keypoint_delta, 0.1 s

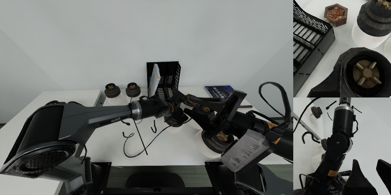R 120 192 144, -84 1 55, 20 -93 32, 36. L 157 394 255, 58 74 36, 52 1 -86, 89. Camera 539, -2 73 68, 100 3 0

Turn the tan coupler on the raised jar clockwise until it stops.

R499498499491495486506499508 L494504499497501502503500495
